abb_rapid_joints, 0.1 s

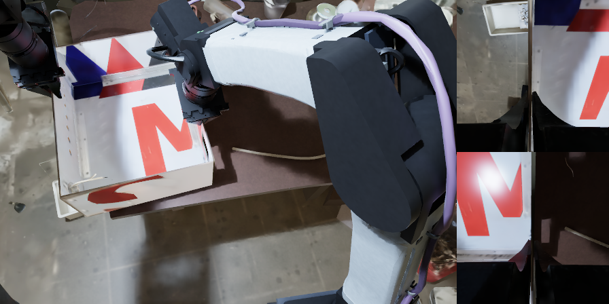R joints 29 117 78 -31 7 19, 376 -26 112, 37 5 -93, 15 -99 0, 3. L joints 4 129 98 -43 -1 -5, 459 251 114, 28 4 -96, 16 -99 1, 3. Camera 50 -2 655, 41 -12 -90, -13 -99 7
T_ROB_R: MoveAbsJ [28.6,117.1,78.3,-30.7,7.4,18.8], vmax, fine, tool0;
T_ROB_R: g_MoveTo 2.7;
T_ROB_L: MoveAbsJ [3.6,128.7,98.0,-43.2,-1.3,-5.1], vmax, fine, tool0;
T_ROB_L: g_MoveTo 2.8;

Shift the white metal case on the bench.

T_ROB_R: MoveAbsJ [29.2,113.9,75.4,-32.1,9.6,23.7], vmax, fine, tool0;
T_ROB_R: g_MoveTo 0.0;
T_ROB_L: MoveAbsJ [2.5,129.7,100.7,-42.9,0.5,-0.4], vmax, fine, tool0;
T_ROB_L: g_MoveTo 0.0;
